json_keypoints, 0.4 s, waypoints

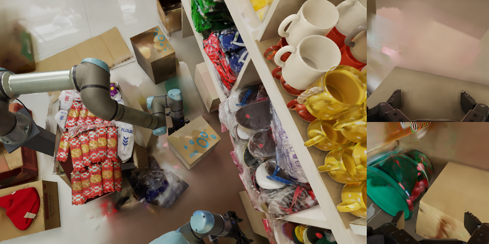R 550 -521 -51, 43 -56 -71, 31 83 -46, 88. L 631 43 -357, -28 -52 -81, 96 -7 -28, 88. Camera 412 -260 1087, 19 25 -95, 78 -62 0
{"right": {"points": [498.1, -454.4, 33.6, 533.5, -565.9, -26.4, 566.9, -476.6, -76.2]}, "left": {"points": [664.3, 105.6, -260.5, 682.5, 38.8, -372.3, 579.5, 46.7, -341.9]}}

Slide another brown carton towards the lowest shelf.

{"right": {"points": [498.0, -454.4, 33.7, 533.4, -565.9, -26.4, 566.8, -476.6, -76.2]}, "left": {"points": [667.0, 80.9, -258.4, 685.4, 13.5, -369.8, 582.2, 25.0, -341.9]}}
